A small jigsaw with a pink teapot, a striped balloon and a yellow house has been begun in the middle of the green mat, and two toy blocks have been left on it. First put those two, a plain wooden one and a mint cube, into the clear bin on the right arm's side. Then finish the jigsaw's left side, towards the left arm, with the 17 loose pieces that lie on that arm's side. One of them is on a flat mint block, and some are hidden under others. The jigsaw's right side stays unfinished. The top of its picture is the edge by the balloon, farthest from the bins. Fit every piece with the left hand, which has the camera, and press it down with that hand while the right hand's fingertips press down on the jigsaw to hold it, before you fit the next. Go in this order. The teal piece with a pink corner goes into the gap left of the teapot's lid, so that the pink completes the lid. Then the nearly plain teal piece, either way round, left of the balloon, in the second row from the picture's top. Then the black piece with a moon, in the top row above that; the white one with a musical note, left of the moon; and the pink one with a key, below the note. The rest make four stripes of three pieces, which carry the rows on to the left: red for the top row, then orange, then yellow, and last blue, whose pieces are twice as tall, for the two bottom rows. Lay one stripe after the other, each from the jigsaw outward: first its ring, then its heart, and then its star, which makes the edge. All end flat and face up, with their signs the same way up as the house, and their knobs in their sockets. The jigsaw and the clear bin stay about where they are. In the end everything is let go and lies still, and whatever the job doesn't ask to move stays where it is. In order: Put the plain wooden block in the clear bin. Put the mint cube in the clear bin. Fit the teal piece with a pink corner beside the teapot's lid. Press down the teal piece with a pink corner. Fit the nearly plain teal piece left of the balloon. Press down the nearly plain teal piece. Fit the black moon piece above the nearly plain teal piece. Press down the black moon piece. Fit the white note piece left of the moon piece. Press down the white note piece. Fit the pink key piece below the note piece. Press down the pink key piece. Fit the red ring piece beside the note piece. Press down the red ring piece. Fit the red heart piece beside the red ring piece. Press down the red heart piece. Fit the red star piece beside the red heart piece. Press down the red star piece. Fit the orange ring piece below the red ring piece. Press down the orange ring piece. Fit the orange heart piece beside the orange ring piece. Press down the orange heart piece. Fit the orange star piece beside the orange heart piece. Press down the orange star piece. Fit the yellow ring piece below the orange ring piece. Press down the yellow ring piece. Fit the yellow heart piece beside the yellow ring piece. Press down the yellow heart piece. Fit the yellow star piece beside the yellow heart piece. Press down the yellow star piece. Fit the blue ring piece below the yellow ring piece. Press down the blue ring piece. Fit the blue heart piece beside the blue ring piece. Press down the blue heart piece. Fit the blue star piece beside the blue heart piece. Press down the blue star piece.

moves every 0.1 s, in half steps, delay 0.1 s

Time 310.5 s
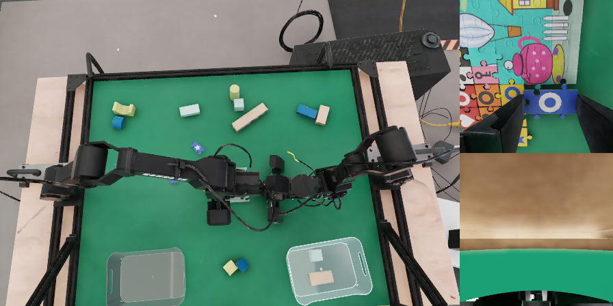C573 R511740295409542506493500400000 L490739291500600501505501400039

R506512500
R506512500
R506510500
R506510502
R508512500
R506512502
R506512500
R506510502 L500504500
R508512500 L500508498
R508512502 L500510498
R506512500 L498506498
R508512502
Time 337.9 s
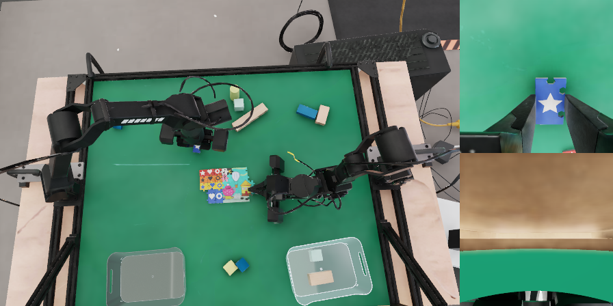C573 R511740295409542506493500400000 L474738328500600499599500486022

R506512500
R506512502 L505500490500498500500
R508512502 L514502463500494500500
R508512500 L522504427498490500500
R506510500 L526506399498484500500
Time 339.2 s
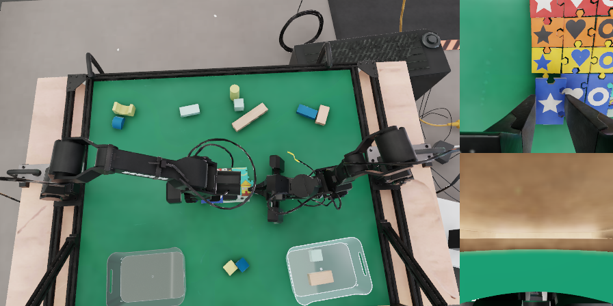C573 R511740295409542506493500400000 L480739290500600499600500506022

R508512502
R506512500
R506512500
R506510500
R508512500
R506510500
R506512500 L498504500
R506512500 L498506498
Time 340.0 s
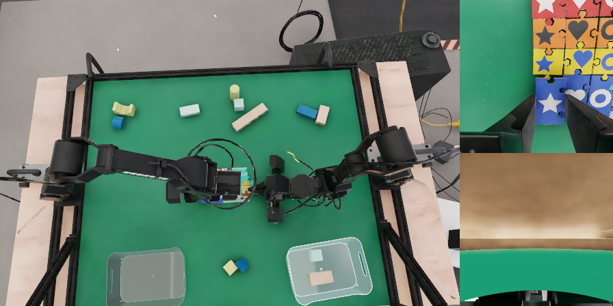C573 R511740295410542506493500400000 L480739290500600499600500506022

R506510502 L496510498
R508512500 L500506498
R506512500
R506512500
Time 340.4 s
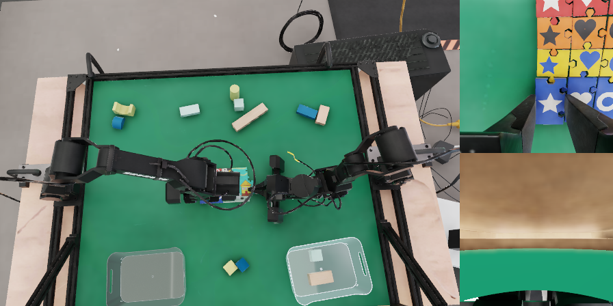C573 R511740295410542506493500400000 L479741290499600499600501506022

R506512500
R506510502
R508512500
R506512500
R506510500
R506510500
R508512502
R508512500
R506512502
R506512500 L502500502
R506510502
R508512500
R506510500
R506512500
R506510502
R508512500
R508512500
R506512500
R506512500
R506510502 L500500500500500500514
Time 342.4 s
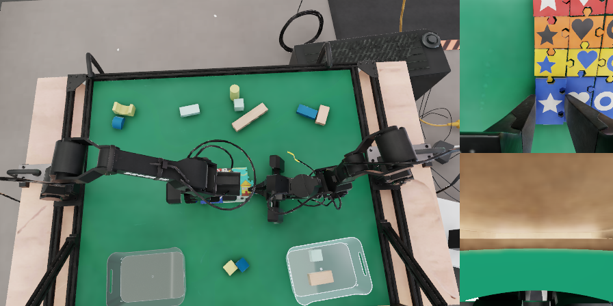C573 R511740295409542506493500400000 L480741290500600499600500506022

R508512500 L498498500500500500507
R506512502
R506512500
R506510500
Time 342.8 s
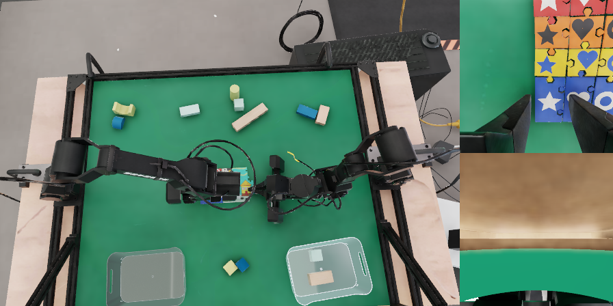C573 R511740295409542506493500400000 L480741290500600499600500506029

R506510500
R508512502
R506512500 L500498500
R506510500 L500494500
R506512500 L502496498500500500471
R508512502 L502498498500500500471
R508512500 L502504498500500498484
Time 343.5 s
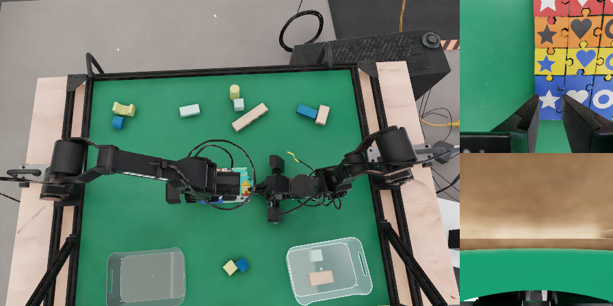C573 R511740295410542506493500400000 L480740290500600499600500506008

R506512500 L500508498
R506512500 L496510498
R506510502 L496510500
R506510500 L498510502
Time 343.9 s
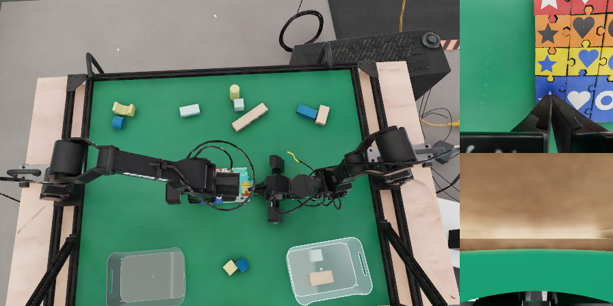C573 R511740295409542506493500400000 L479741290501600499600499506000

R506512498 L496508500
R508512500 L496508500
R508512502 L496508500
R506512500 L496506500
R506510500 L496506500
R506510500 L496506500
R508512502 L498506500
R506512500 L498506500
R506512500 L498506500
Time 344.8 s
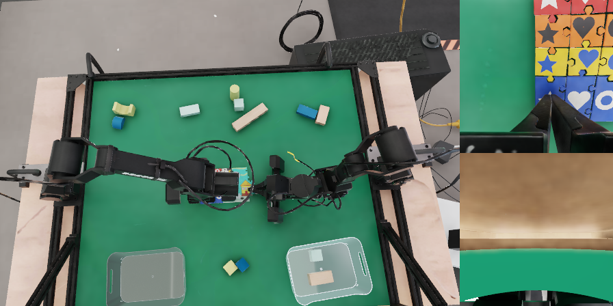C573 R511740295409542506493500400000 L479741290502600499600499506000

R506510502 L496506500
R508512502 L496508500
R508512500 L498506500
R506512500 L496506500
R506512502 L496506502
R506510502 L498506500
R508512500 L498506500
R508512500 L500498498
R506512500 L502490502
R506512500 L500466502500500502540
R506510502 L496444500500500502540
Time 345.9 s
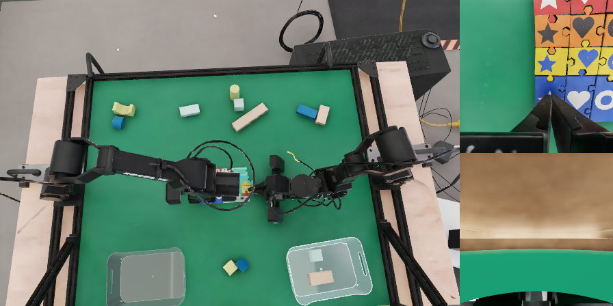C573 R511740295409542506493500400000 L480740290501600499600500506004

R506510502 L496458498500500500531
R506512500 L498486500500500500511
R506512500
R508512502
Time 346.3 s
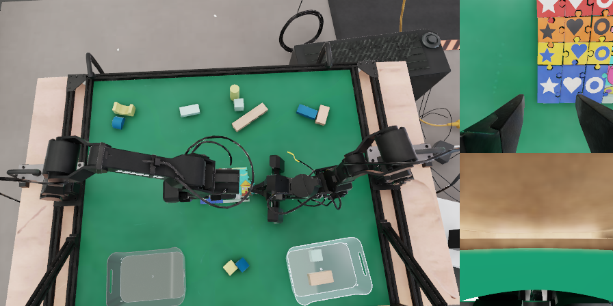C573 R511740295409542506493500400000 L479734290500600499600500506040

R506510502
R506512500
R508512500
R508512500
R506510502
R500500500 L502488502500500500510
R496488500 L504474502500500500510
R496470500500500496520 L513458511500500500521
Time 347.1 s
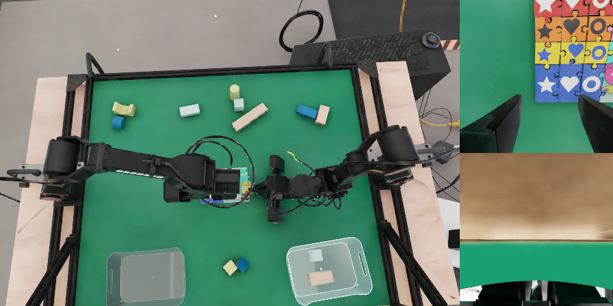C573 R512740295410544506494500400000 L480733290500600499600500506046

R496452500500500498520 L517448519500500500516
R504428500500500500540 L527436527500500498525
R514416501500500500532 L530432532500500500516
R532418502500500500540 L528440530500500502510
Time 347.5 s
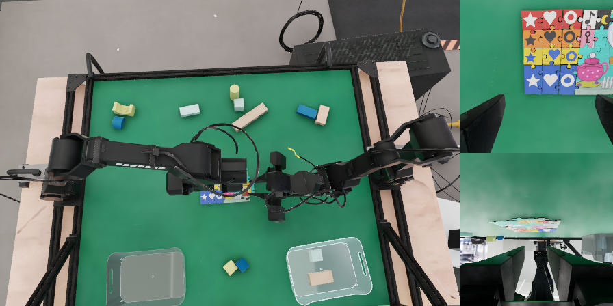C573 R512730295411546506494501400036 L484721294501600499600499506074

R544426504500500500536 L525450525
R532460506500500500524 L513474513
R512488501500500500508 L502492504
R500500500
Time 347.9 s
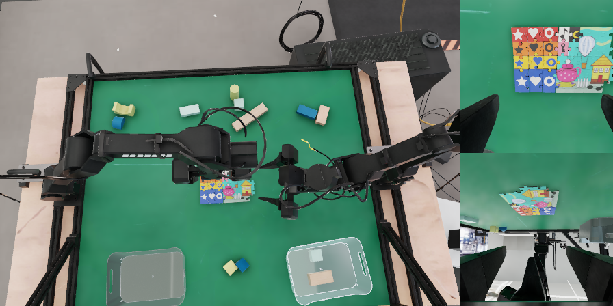C573 R518718295411546506494501400079 L488713298500600499600500506079

hold
hold
hold
hold
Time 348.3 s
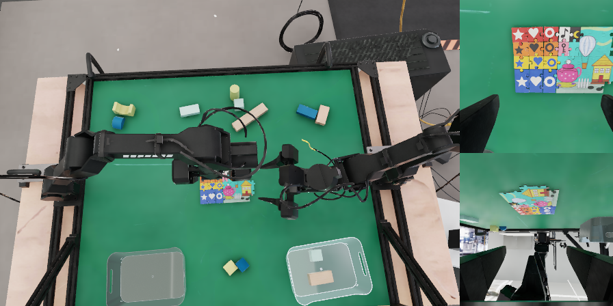C573 R518718295411546506494501400079 L488713298499600499600501506079

hold
hold
hold
hold
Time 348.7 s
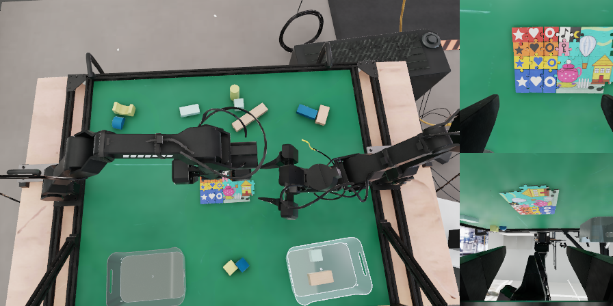C573 R518718295411546506494501400079 L488713298499600499600501506079

hold
hold
hold
hold
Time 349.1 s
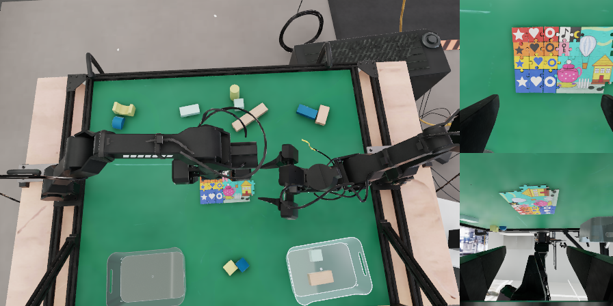C573 R518718295411546506494501400079 L488713298499600499600501506079

hold
hold
hold
hold
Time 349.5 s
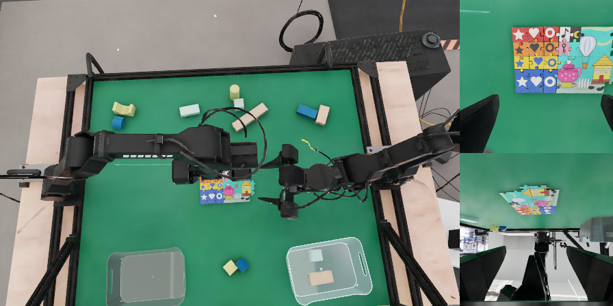C573 R518718295411546506494501400079 L488713298499600499600501506079

done
